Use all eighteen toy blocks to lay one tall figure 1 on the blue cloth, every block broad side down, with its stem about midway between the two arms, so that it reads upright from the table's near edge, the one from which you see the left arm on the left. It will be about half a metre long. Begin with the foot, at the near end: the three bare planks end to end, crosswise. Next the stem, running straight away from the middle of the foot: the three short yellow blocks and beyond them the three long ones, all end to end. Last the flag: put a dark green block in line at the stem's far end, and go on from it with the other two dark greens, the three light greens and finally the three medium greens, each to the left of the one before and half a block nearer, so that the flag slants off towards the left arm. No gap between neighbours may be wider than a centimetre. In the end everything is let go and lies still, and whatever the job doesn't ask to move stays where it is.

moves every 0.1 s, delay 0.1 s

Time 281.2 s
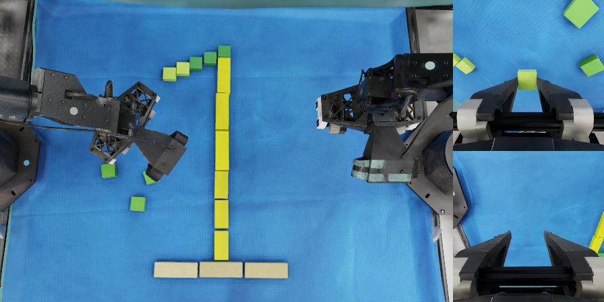C577 R553657299499600498400499501047 L460686306497598519450515415026

L504496535491482488490
L505496535491482488490
L505496535491482488490
L507498535492482488490
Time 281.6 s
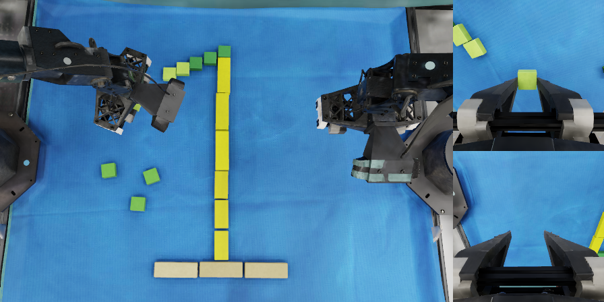C577 R553657299499600498400499501047 L460685319505600508472509404026

L510500536492481488490
L515505532492483489490
L516508527493485490490
L517509521495488491490
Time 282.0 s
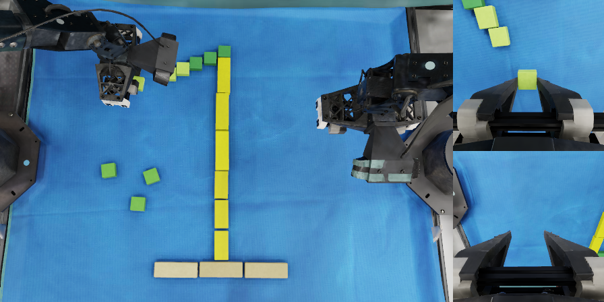C577 R553657299499600498400499501047 L461687330515599500495501400026

L516508514497493494490
L515507509499497496490
L515506506501499497490
L514505505
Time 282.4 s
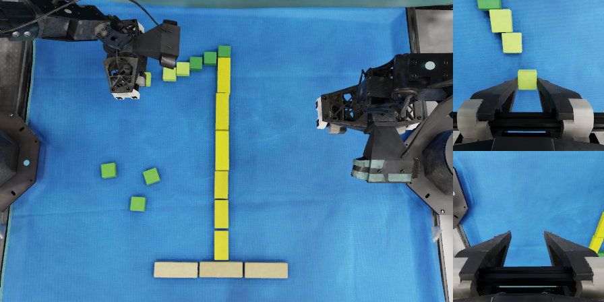C577 R553657299499600498400499501047 L464691333519598498501498400026

L513504504
L513503504
L513503504500500497490
L513502503
